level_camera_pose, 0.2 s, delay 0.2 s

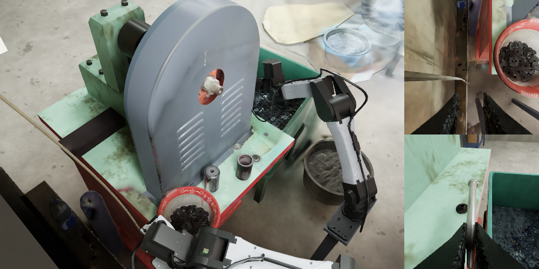R 130 927 1016, -80 39 47, 51 2 86, 12. L -85 811 287, -37 86 35, 68 -1 74, 29. Camera 1006, 0 78 63, 100 0 0
R532732504420539547551502586012 L479703322463586535568499574029

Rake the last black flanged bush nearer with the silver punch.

R551723492423548543550503587000 L479703322463586535568499574030
